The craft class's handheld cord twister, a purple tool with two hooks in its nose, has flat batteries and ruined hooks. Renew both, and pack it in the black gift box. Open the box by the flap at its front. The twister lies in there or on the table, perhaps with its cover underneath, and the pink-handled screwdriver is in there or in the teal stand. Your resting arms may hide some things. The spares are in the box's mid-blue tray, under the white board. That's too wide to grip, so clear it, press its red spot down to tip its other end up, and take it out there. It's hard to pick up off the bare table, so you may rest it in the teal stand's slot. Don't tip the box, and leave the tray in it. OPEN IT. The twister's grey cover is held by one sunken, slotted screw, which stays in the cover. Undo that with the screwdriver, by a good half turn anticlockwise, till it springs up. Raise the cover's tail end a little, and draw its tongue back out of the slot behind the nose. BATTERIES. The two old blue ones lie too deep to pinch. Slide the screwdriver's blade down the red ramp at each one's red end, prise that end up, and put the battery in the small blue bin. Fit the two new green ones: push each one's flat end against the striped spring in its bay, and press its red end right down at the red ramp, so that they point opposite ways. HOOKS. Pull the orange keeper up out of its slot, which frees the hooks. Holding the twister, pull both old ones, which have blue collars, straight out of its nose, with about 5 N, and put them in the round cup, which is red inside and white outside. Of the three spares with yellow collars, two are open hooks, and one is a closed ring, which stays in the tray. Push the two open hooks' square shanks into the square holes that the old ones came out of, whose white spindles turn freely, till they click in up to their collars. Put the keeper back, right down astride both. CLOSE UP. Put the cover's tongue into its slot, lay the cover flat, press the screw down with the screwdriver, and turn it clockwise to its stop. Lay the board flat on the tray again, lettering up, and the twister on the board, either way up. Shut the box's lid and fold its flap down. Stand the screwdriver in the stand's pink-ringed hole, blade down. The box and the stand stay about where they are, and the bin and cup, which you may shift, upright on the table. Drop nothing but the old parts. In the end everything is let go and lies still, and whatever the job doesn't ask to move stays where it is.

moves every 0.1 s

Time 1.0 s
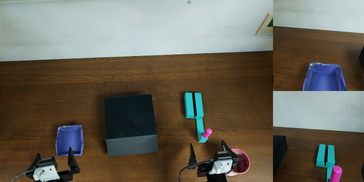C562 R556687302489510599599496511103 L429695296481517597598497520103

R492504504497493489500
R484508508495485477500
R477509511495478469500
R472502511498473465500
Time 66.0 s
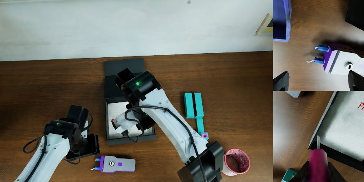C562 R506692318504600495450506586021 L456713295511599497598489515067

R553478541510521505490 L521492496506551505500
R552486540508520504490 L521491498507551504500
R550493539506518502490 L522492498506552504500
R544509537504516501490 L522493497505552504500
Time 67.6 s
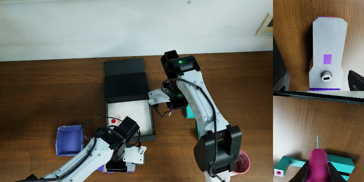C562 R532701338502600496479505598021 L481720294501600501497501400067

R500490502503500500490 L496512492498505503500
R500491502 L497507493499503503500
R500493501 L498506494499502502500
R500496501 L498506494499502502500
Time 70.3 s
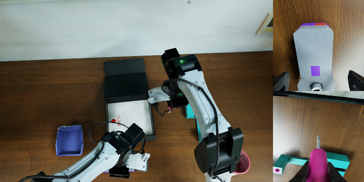C562 R532698339501600499479501598021 L484723289497600499493498400067

L503495504
L502496503
L501497502
hold
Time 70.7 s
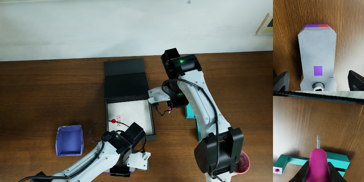C562 R532698339501600499479501598021 L484723290498600500494500400067

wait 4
L498502497499500501500
L495504493498500502500
L495509493
L495514494
L494514493
L493517492497500502500
L492519492497499503500
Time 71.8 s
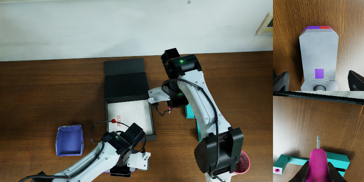C562 R532698339501600499479501598021 L485724291499600501494501400067

L492520491497500503500
L494519493497500503500
L495518495497500502500
L497517497498499502500
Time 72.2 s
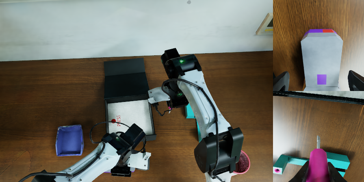C562 R532699339501600499479501598021 L485726291500600502494502400067

L496516496498500502500
L495515494497500503500
L493514492496500503500
L493514492496500503500
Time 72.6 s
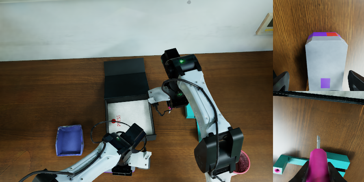C562 R532699339501600499479501598021 L486726292501600503494503400067

L493513492496500503500
L493513492496500503500
L494511493497500503500
L496506495
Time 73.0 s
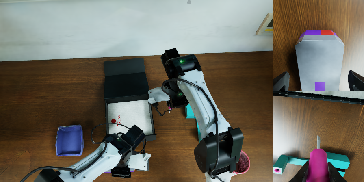C562 R532699339501600499479501598021 L485729291498600500494500400067

L498503498
hold
hold
hold
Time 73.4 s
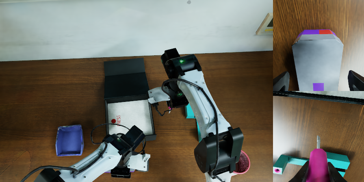C562 R532699339501600499479501598021 L484729290498600500494500400067

L500500500500500500468
L500500500500500500468
L500500500500500500484
L500500500500500500491
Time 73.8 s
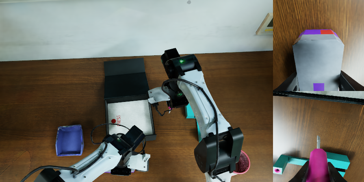C562 R532699339501600499479501598021 L484730290498600500494500400043

L500500500500500500492
L500500500500500500492
L499497500499500497490
L499494500499500493490
L499492500499500489490
L499490499499500487490
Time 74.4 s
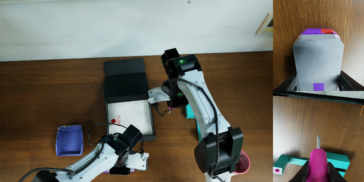C562 R532699339501600499479501598021 L484729291503600501496501400043

L500489498498501486490
L500488497498502486490
L500491497498502489490
L501493497499503493490
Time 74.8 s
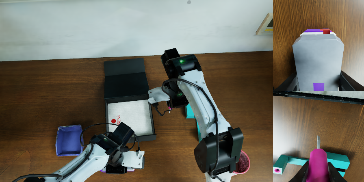C562 R532699339501600499479501598021 L484727291514599500497500400043

L501495497499503496490
L501496497499502497490
L501496497499502497490
L501496497499502497490
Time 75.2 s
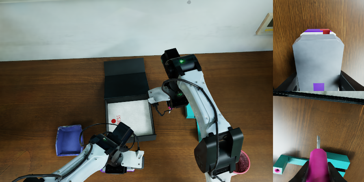C562 R532699339501600499479501598021 L484726291515599500496500400043

L501496497499502497490
L502497498
L502497498
L502498499
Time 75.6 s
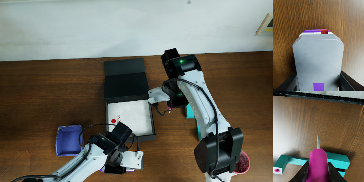C562 R532699339501600499479501598021 L484726291516599499495500400043

L502498499
L502498500
L502498500
L501498500
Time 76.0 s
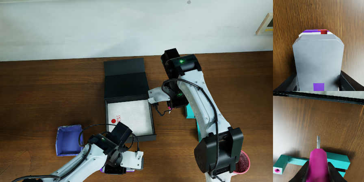C562 R532699339501600499479501598021 L484726290517599498494499400043

L501498501
L501499501
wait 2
L503499501
L506499501
L508498501
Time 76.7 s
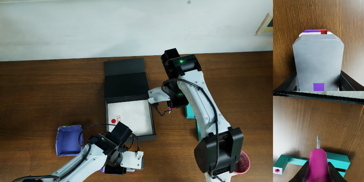C562 R532699339501600499479501598021 L484726290517598498494499400043

L508498502
L507498503
L506498504
L506498504
L505498504
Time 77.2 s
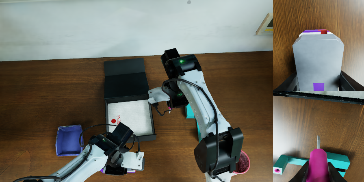C562 R532699339501600499479501598021 L485726289517598498495499400043

L505498504
L505498505
L503499505
L502500504
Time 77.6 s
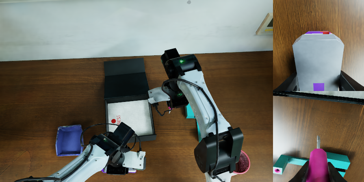C562 R532699339501600499479501598021 L486725290518598499495499400043

L500502502
L499503501
L498503501
L498502501
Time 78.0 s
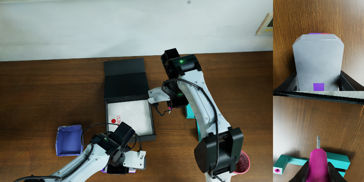C562 R532699339501600499479501598021 L486725290518598498495499400043

hold
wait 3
L500497502502500500490
L500493503503500499490
L502479502503500501490
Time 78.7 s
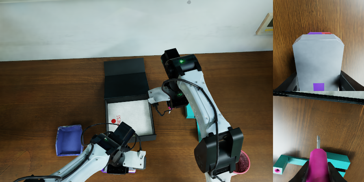C562 R532699339501600499479501598021 L486725290517599498495499400043

L504466501503500503490
L492464497505504504490
L478470492507507503490
L476480491505507503490
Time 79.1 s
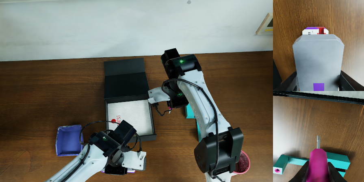C562 R532699339501600499479501598021 L484715289513599500491501400043

L469492487504510504490
L460504481502511506490
L453507477501513507490
L453507477501515506490
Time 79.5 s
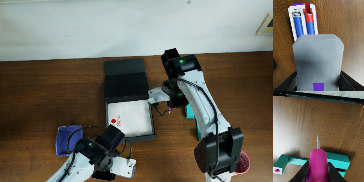C562 R532699339501600499479501598021 L474715285509600502483503402043

L455510477501516505490
L455513476501516506490
L458518476500516506490
L460523477499516506490
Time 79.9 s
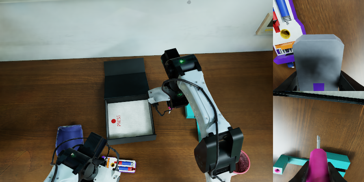C562 R532699339501600499479501598021 L461718279504600502471503404043

L462526477498515505490
L473519483499512503490
L479518486500511503490
L483519488500510502490
